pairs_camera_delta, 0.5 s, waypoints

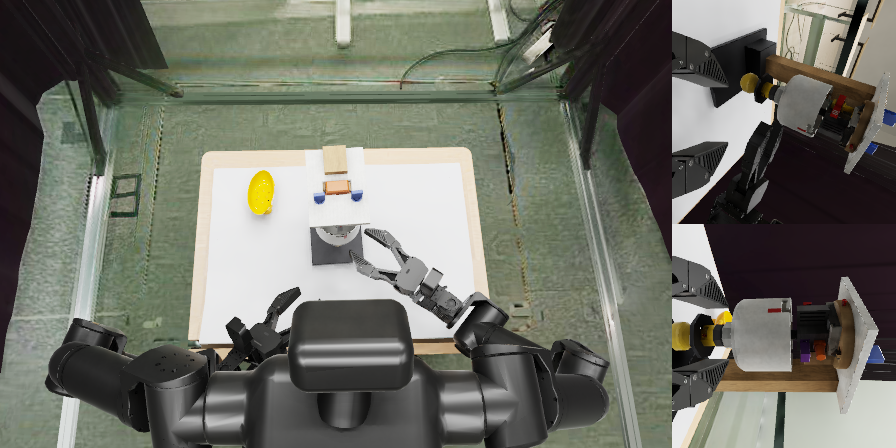R 57 45 1227, -81 -55 22, 59 -76 28, 59. L -64 173 1183, 61 -62 49, 78 34 -53, 62. Camera 1334, 1 -34 -94

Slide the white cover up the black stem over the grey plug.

R: position x=-52 y=-37 z=+21 rotation rx=+0.9 ry=+0.6 rz=+4.4 grip=-1 | L: grip=+1
